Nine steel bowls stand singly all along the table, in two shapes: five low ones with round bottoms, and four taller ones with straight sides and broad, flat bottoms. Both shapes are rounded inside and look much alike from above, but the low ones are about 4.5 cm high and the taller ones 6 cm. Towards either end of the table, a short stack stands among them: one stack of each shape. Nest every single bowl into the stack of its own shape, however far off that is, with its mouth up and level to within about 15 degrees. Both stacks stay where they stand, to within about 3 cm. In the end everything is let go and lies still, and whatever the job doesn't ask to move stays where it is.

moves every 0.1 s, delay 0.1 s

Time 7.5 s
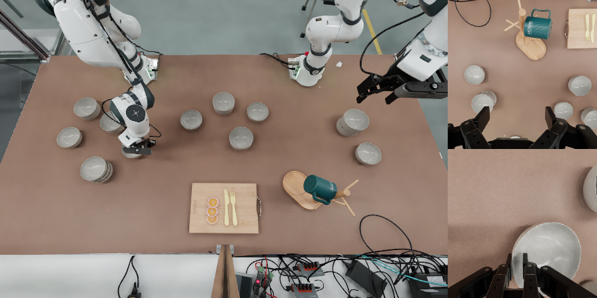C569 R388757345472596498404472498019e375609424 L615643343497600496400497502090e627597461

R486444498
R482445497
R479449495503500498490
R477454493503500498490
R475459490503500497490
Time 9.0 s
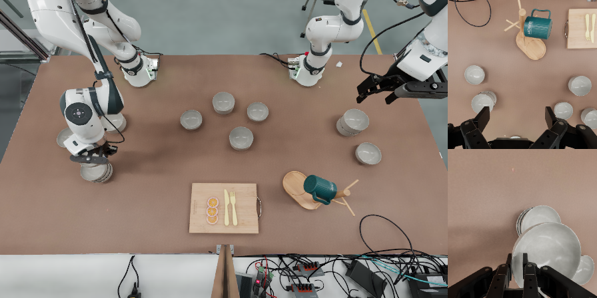C569 R359722322470595496405470499019e367605431 L615643343497600496400497502090e627597461

R477516477504499496490
R484517482504499496490
R491518487503499496490
R496516490502499496490
R499514493501499495490
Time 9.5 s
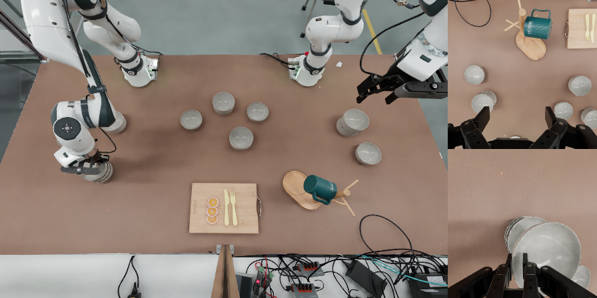C569 R351728315469595499405469498019e365609423 L615643343497600496400497502090e627597461

R499512495501499496490
R499509496501499496490
R499508497501499496490
R500507498501499496490
R500508498501499496490
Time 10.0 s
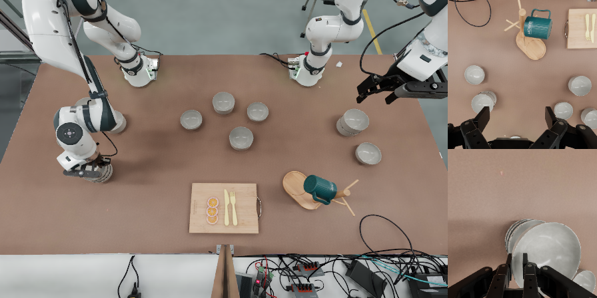C569 R350733313470595499405470498019e365611419 L615643343497600496400497502090e627597461

R500508498501499496490
R500505498501499496490
R500503499501499497490
R500500499501499497490
R500499499501499497490
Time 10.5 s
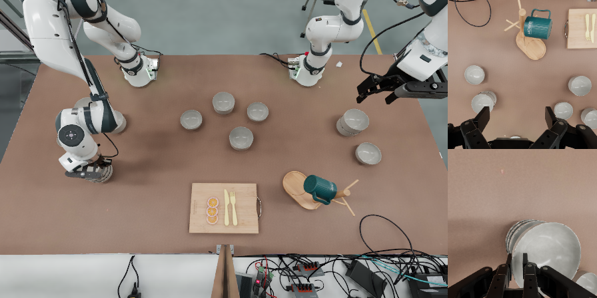C569 R350735313470595499405470498019e365612418 L615643343497600496400497502090e627597461

R500499499501499497490
R500499499501499497490
R498504500501499496490
R496509501502499495490
R497513501502500495490
R499516501502500496490
R502514500501500496490
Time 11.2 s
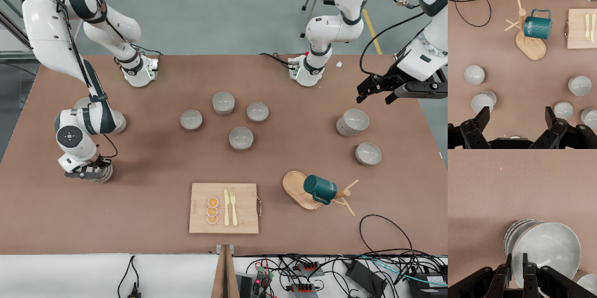C569 R349737313471596500404471497019e365613417 L615643343497600496400497502090e627597461

R503511499501500497490
R503506499501500497522
R502502499500500497522
R502500499500500497522
R502499499500500497514
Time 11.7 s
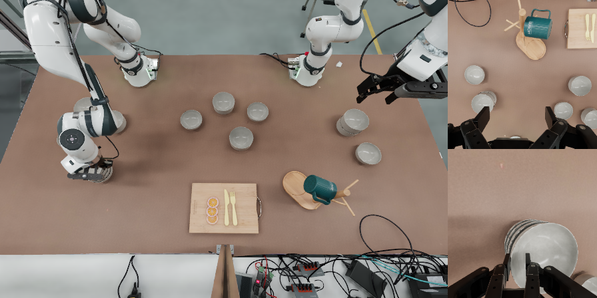C569 R349740313471596500404471497033e364614415 L615643343497600496400497502090e627597461

R502500501501500497500
R502500501501500497500
R502501501501500497500
R502501502501500497500
R502501502501500497500
R502501502501500497500
R502501502501500497500
R504495502501500497500 L496504501500500500460
R505490501 L493508502500500500460
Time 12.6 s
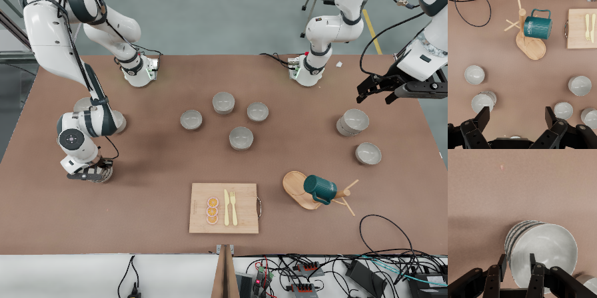C569 R349740313472596500404472497040e364614415 L615643343497600496400497502089e627597461

R507479501 L485516503500500500460
R509469503 L478523504500500500468
R506460512 L470529506499499501483
R503454520501500498500 L466532509499498501492
R495456532501500497500 L464534512
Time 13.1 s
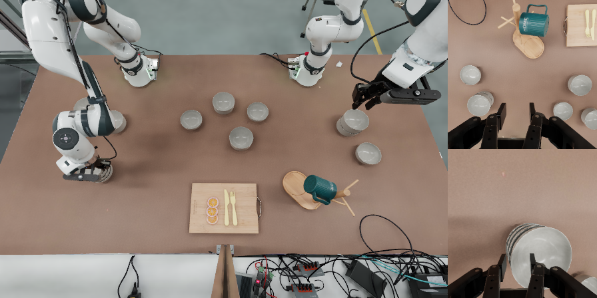C569 R350734311473596500404473497040e364613417 L610650343498600497400498503041e626597461

R488462541501500496500 L464533514499498502500
R481472550502500496500 L465533516499498503500
R476479555502500495500 L466532516499498503500
R475485556502500495500 L467532516499498503500
R476488555501500495500 L467532516499497503500
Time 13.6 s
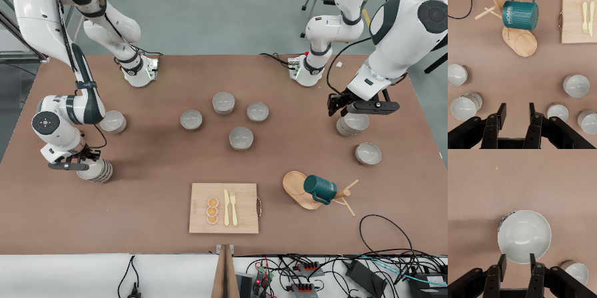C569 R343723320477597501403477497040e363606428 L597664344497600498400497503041e625597462

R477491553500500494500 L467532516499497503500
R478493551499500494500 L467532516499497503500
R478495551498500494500 L467532515499498503500
R478496550498500494500 L467533515499498504500
R479497550498499494500 L467533514499497504500
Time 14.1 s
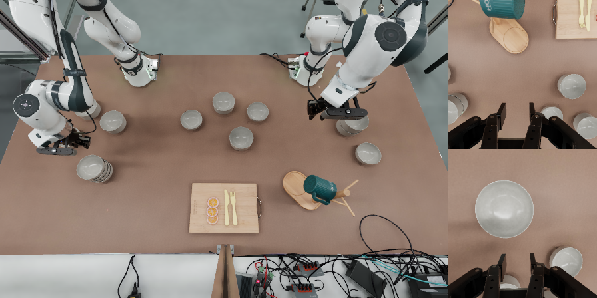C569 R332722335482598502402482497040e360601439 L585677348495600498400495502041e623597462

R480497550498499493500 L468534512499497504500
R480498549498500493500 L467535511500497503500
R480499549498500493500 L466536510500497503500
R481500548498500494500 L465537509500497503500
R481501548498500493500 L464538508501497504500
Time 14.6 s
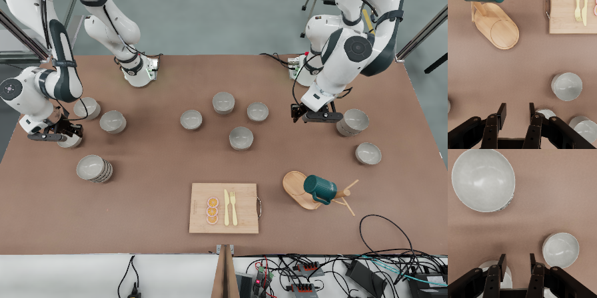C569 R321723349490599502401490497040e359599448 L575690352494600498400494501041e622597462

R482502547498500493500 L465538507501498504500
R482502546498499493500 L465538507501498504500
R482503545498499494500 L465538506501497503500
R483503544498500494500 L465538507501497503500
R484504544497500493500 L465538507501497503500
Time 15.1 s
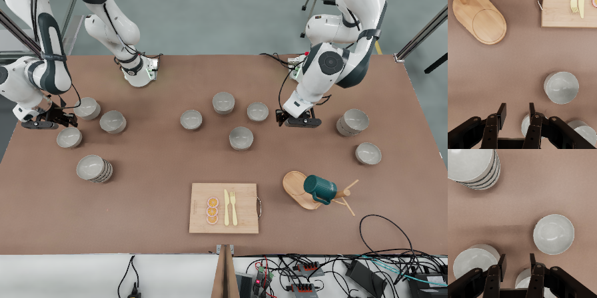C569 R310725364497600503400497497040e357598454 L563704354491600498400491501041e620598457

R484505543497500493500 L466539507501498503500
R484505543497500493500 L467539506501498503500
R484506542497500494500 L467539506501498503500
R485507541497500494500 L467539506500497502500
R486507540497500494500 L468540506500497502500
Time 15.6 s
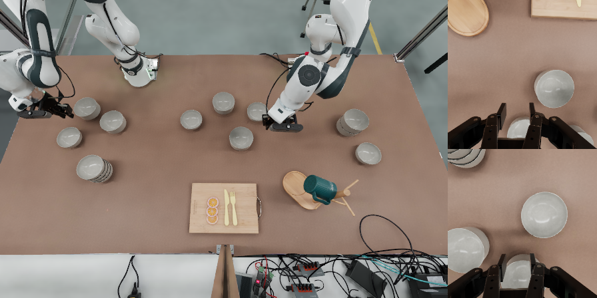C569 R299729378504600503400504498040e355597458 L552718357488599500401488499041e617600448

R486508539497500494500 L469540505
R486509538497500495500 L471541504
R486512537498500495500 L473542503
R486515537498500495500 L473543502
R487518533498500495500 L477539501
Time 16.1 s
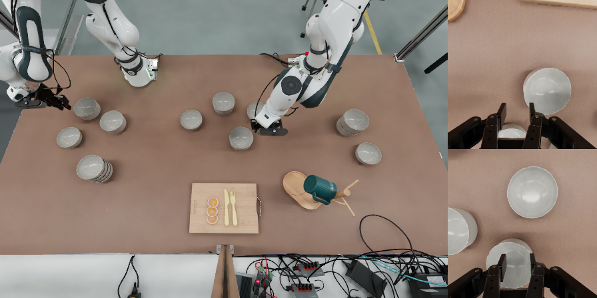C569 R290733392510600502401510498040e353598460 L541732360486599500401486498041e613604439

R488521529499500496500 L481533499499499500500
R491521523 L486525496
R495522517 L490517493
R498522512 L493511492
R501520509 L494508491
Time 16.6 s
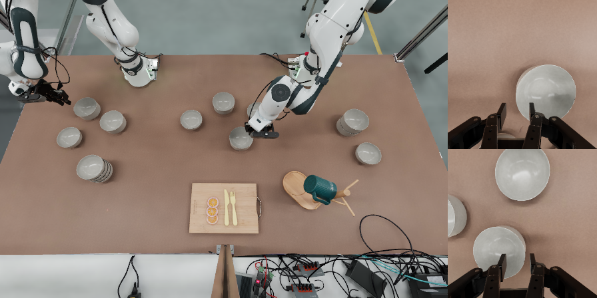C569 R284738402513599501401513498040e351598459 L536743362486599501401486497041e610608432

R501518508 L495507492
R502515507 L495506492
R503514506 L496505492
R504513505 L496504492
R505514505 L496503492
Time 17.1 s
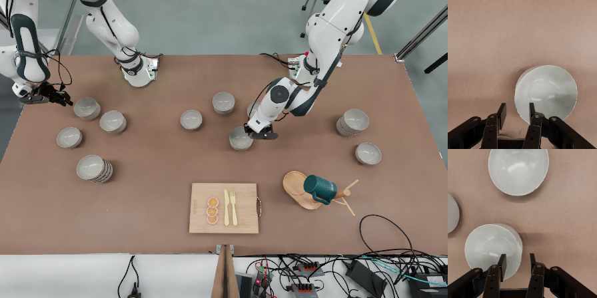C569 R283742403513599501401513498040e349599455 L535745362486599501401486497041e609609430

R506513504 L496502492
R506511504 L496502494
R506508503 L497501496
R506506503 L499501498
R506505502
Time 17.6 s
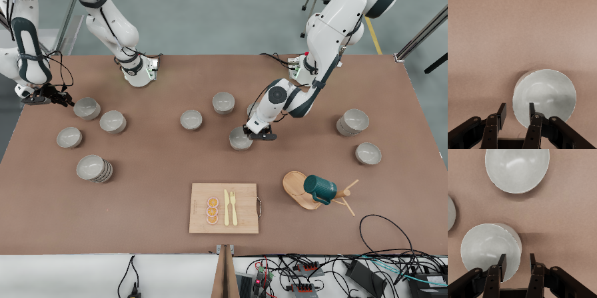C569 R283745404513599502401513498040e348599453 L534746360486599499401486497041e608610429

R506504502
R506504502
R506504502
R506504502
R506504502
R505504502
R504503502
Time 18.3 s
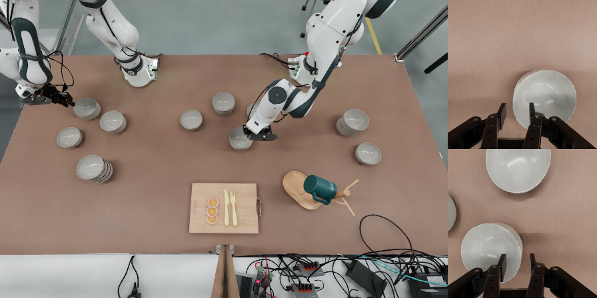C569 R283746404513599501401514498040e348599453 L534746360486599499401486497041e608610429

R502501501
hold
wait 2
R502509500 L499509501
R504520501 L498519502
R505527503 L497526503
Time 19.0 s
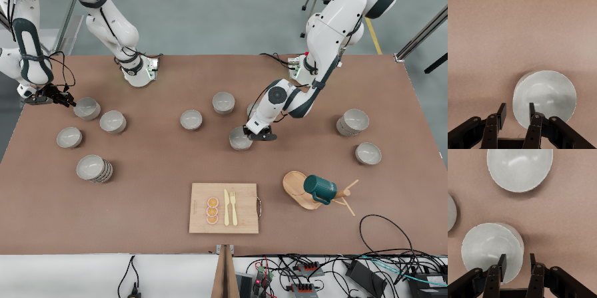C569 R284747404514599500401514498040e348600452 L534746360486599499401486497041e608611429

R505531503 L496531504
R504529502 L496529504
R503525499 L497525503
R502518498 L497517501
R502513497 L497512500
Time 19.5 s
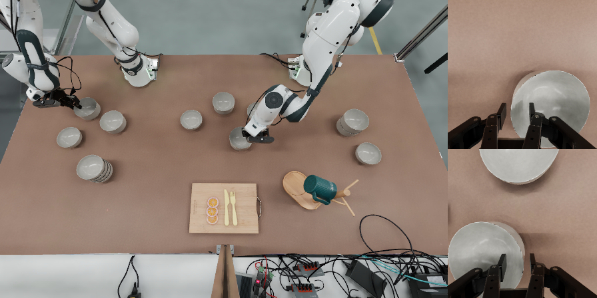C569 R286756406514599500401514498040e345602445 L534756361486599499401486497041e606614424

R501507497500499499460 L498506499500500500460
R500503496500499499460 L498503498500500500460
R499500496500499500460 L498501498500500500460
R499499496500500500476 L498501498500500500475
R499500496500500500480 L499502500501500500481
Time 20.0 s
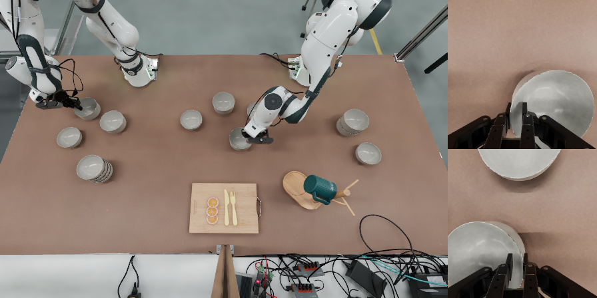C569 R286759406514599501401514497019e344603442 L533758361486599499401486497019e605615423

R499500496500500500480 L499502500501500500481
R499500496500500500480 L499502500501500500481
R499500496 L499502500
R499500496 L499502500
R499500496 L500502500
R499500497 L500502501
R500495498 L500496501
R500490499 L500491501
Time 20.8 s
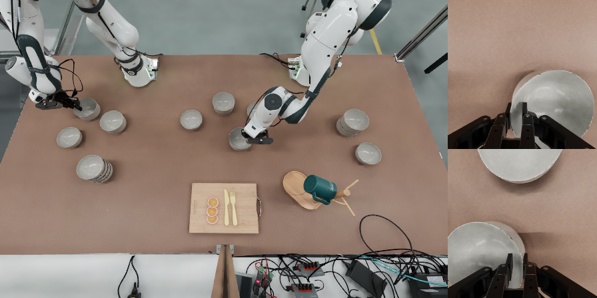C569 R286758405514599500401514497019e344603443 L533758361486599499401486497019e605615423

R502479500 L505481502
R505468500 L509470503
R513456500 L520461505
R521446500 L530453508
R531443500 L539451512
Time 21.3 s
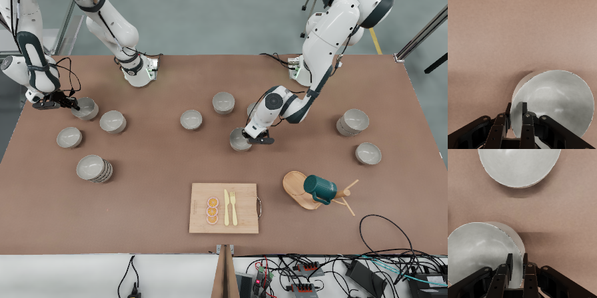C569 R286754404513599502401513497019e346602446 L534754359487599499401487496019e606614425

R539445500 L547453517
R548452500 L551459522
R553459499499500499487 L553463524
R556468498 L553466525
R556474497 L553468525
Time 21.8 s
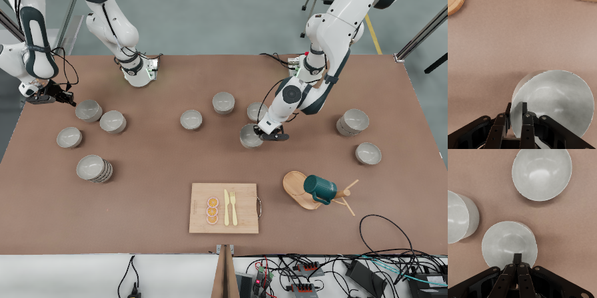C569 R296738400515599500401515498000e354597463 L548742359487599499401487496019e613606434

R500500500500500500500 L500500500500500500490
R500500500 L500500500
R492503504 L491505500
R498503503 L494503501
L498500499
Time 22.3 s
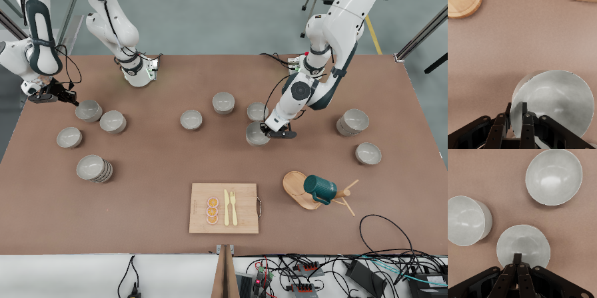C569 R302735399516599498401516499000e357597469 L554739360487599500401487496019e615604439

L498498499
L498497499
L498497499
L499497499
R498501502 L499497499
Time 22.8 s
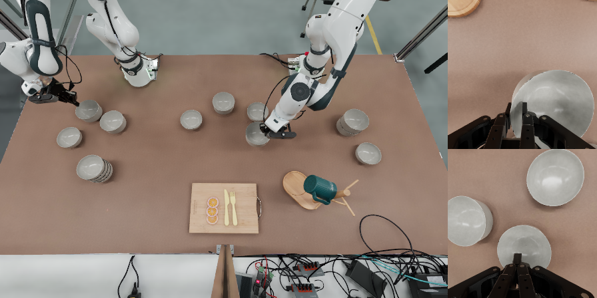C569 R302736398516599498401516498000e357597469 L553740360487599500401487496019e615604438

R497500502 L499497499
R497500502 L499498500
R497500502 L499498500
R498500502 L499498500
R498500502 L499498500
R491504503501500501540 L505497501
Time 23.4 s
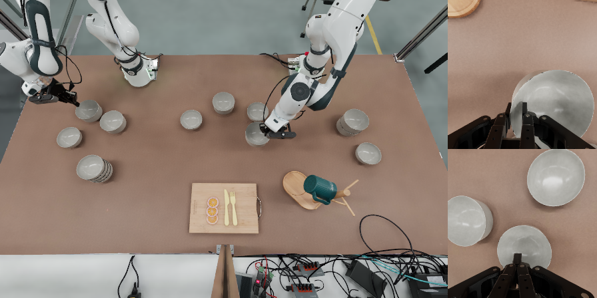C569 R302736398516599498401516498000e356597468 L553740360487599500401487496019e615604438

R485507504501500501540 L511497502
R474511505502499501540 L522495504
R467513506502498501527 L532494507
R465517505502497501514 L542490511
R465521503502497501500 L549486516
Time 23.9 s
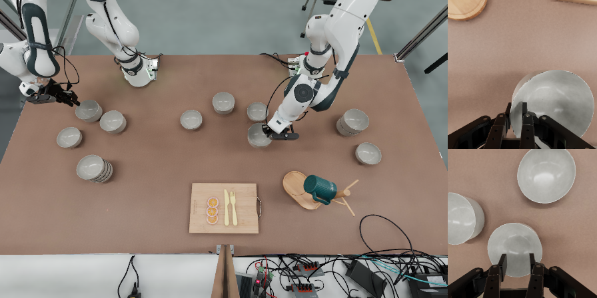C569 R296738400515599500401515498040e354597464 L557740358487599500401487495019e617604439

R476525501 L553482519
R486527499 L555479522
R494520497 L556479523
R499512497 L555479524
R501504496 L554479525
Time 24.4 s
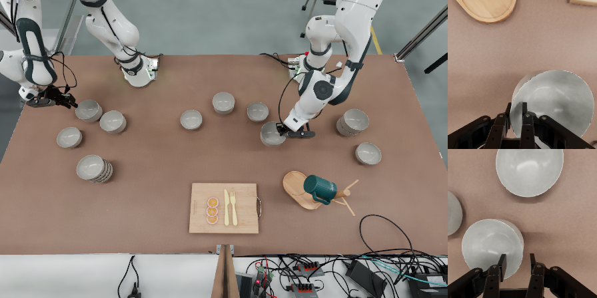C569 R288746402513599503401513495040e349599453 L574737360488599499401487496019e620601447

R502499495 L553480525
R502498495497501499500 L552481525501501502490
R503498495497501498500 L551481524
R503498497 L550482524501501503490
R503499498 L548482524501501503490
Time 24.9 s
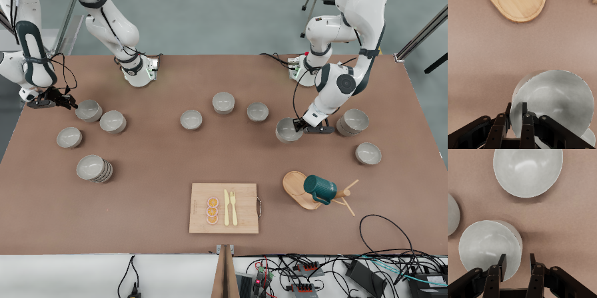C569 R287747401513599503401513496040e348600451 L593733363489599499401489496019e623598457

R503499498 L547483524501500503490
R503499498 L545483524501500503490
R503499498 L545483524500501503490
R503499499 L545483524500501503490
R503499499 L545484524500501503490
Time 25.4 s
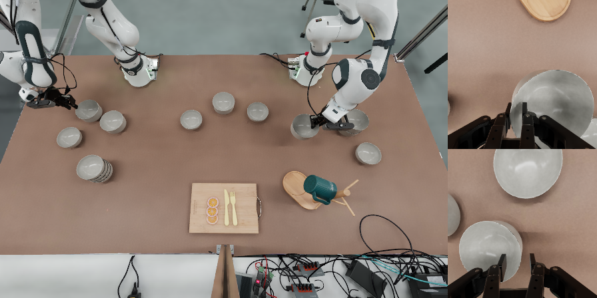C569 R287747401513599502401513496040e348600451 L611729366488599500401489495019e625597464

R503499499 L545484524500501503490
R503499499 L545485524500502503490
R503499499 L545486524500502502490
R502499500 L546487524
R502499500 L545487523
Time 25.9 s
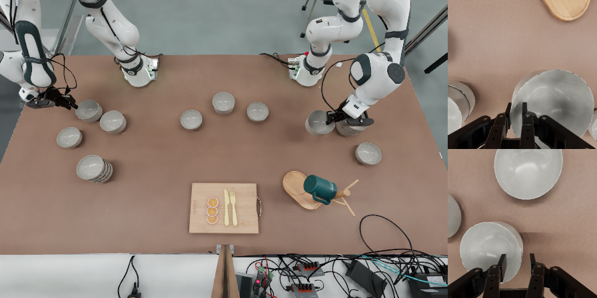C569 R287747401514599502401514496040e348600451 L629726369487599501401487494019e627597470

R502499501 L545488523500503502490
R502499501 L544488523500503502490
R502499501 L543488522500503502490
R502499501 L543488521500503502490
R502499501 L542488519500503502490
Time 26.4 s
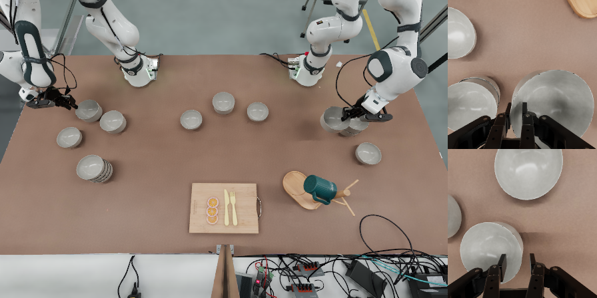C569 R287747401514599501401514496040e348600451 L647724374487599501401487494019e629597472

R502499501 L542488517500503502490
R502499501 L542489516500503502490
R502499501 L542491516500503502490
L543494515501503502490
L543498514501503502490
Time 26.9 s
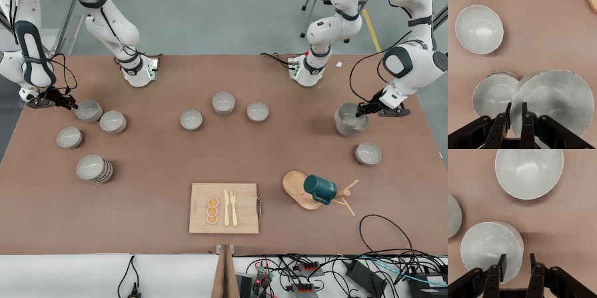C569 R288747401514599502401514496040e348600451 L665722378487599500401487495019e631597473

L540504512501503503490
L536508510502503503490
L529510508502503503490
L522513506502503502490
L516514504502503502490
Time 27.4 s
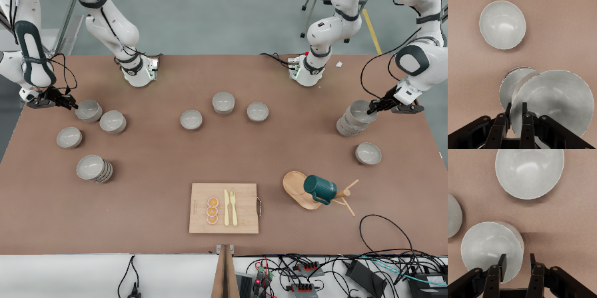C569 R288747401515599502401515496040e348600451 L679723382486599500401486494019e633597470

L512513503501503501490
L510512502
L508509501
L506509501
L505509501
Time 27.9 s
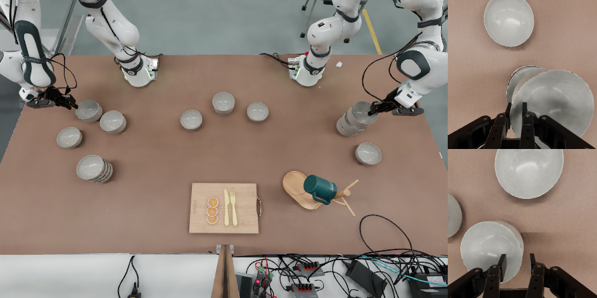C569 R288747401515599502401515496040e348600451 L683728383486599502401486495019e635597466

L504509501
L503509502
L502507502
L501504501499502502490
L500502501499502502490
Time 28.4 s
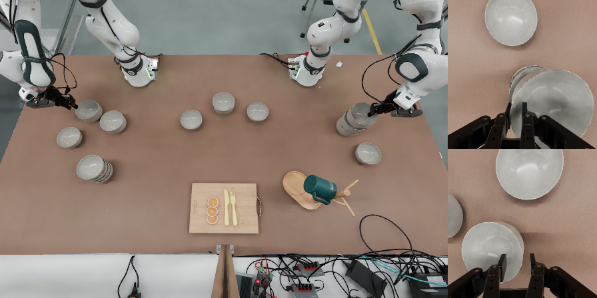C569 R288746401515599501401515496040e348599452 L684730383487599502401487495019e636598463

L500501501499502502490
L500501501499502502490
L500501501499502502490
L500501501499502502490
R501509500 L500501501499502503490
R502516501 L500501502499501504490
R501518501 L498500501499500504490
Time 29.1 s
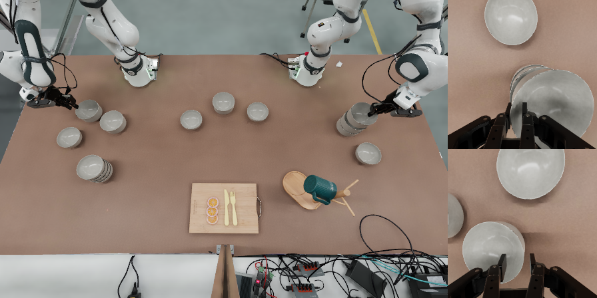C569 R289747401515599501401515496040e348599452 L685731384487599502401487496019e637598463

R498521502 L497503499499500504490
R495523502502500502500 L496506497499500504490
R493525503503500503500 L495507496499500504490
R492522503503500503500 L496506495499499504490
R492522502503499502500 L496507495499499503490
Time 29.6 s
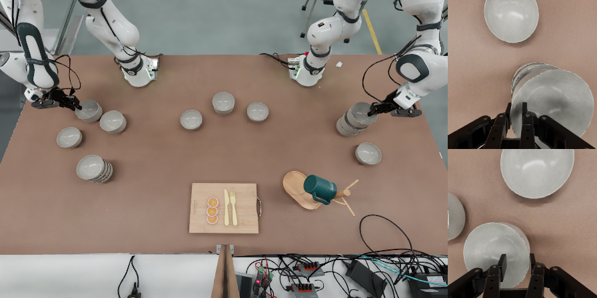C569 R291750401516599499401516496040e348600450 L686732385485599503401485497019e637598462

R492521502503499502500 L496507495499499503490
R491521501503499502500 L496508495499499503490
R491519501503500502500 L495506495498500503490
R491518501502500502500 L495505496498500503490
R490517501502500502500 L494505497498499503490
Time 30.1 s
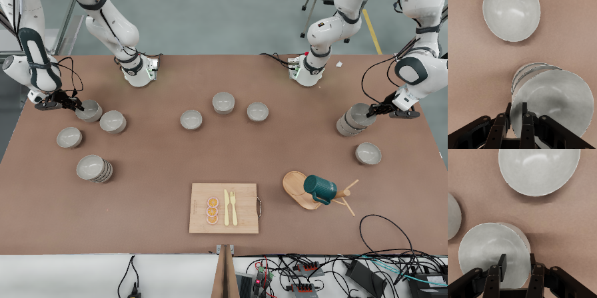C569 R292754401516599500401516496040e347601447 L686735385485599504401485497019e638598460

R490515501502499503500 L494503497498499502490
R490514502503499503500 L494502497498499502490
R490513501503499502500 L493502498498499502490
R491512502503499502500 L493501498498499502490
R491512502503499502500 L493501498498499502490
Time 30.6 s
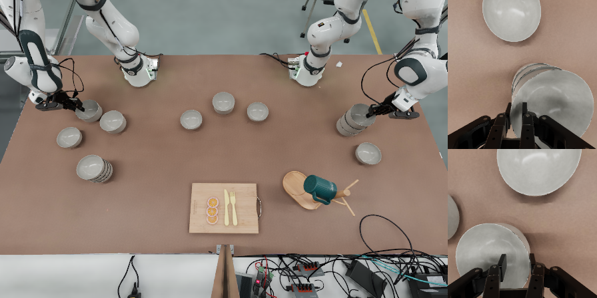C569 R292755401516599499401516496040e347601446 L686735384485599504401485497019e638598459

R490512502503500502500 L493501498498499503490
R490512502503500502500 L493501498498499503490
R490512502503500502500 L493501498498499503490
R491512501503499502500 L493501498498499502490
R491512501503499502500 L493501498
R491511501502499502500 L494501499
R491509500 L494501499
R492508500 L494501499
R492508500 L494501500
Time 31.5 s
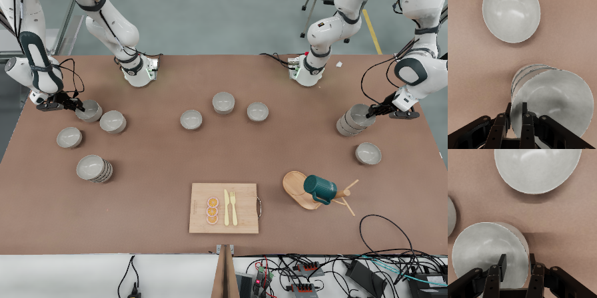C569 R291756402515599500401515496040e346601445 L686735384484599503401484496019e638598459

R493508500 L495501500
R493508500 L496501500
R493508500 L497500500
R493508500 L498500500
R493508500 L498500500
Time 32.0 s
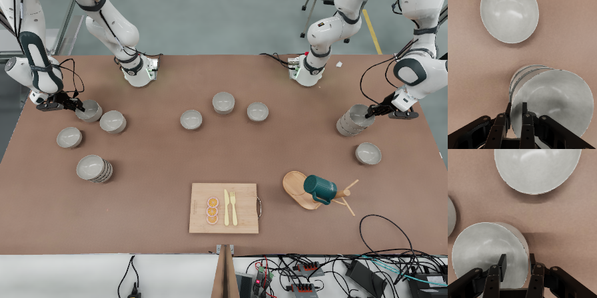C569 R291756402515599500401515496040e346602445 L685736384483599502402483496019e638598459

R493507500 L498500500
R495505499 L498500500
R496503499 L498500500
R498501498
R499499498
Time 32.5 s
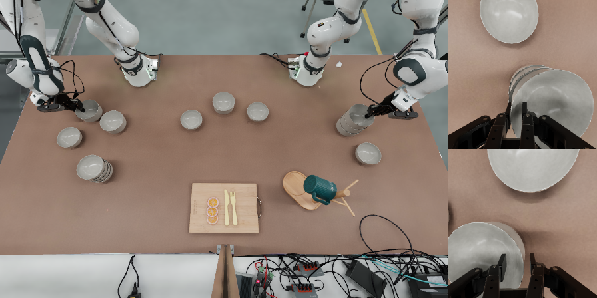C569 R290758402514599502401514496040e345603442 L685736384483598502402483496019e638598459

R499499498
R499499499
R500499499
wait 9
R500499499500500500460 L499499501500500500522
R500499499500500500460 L499499501500500500522
R500499500500500500460 L499499501500500500522
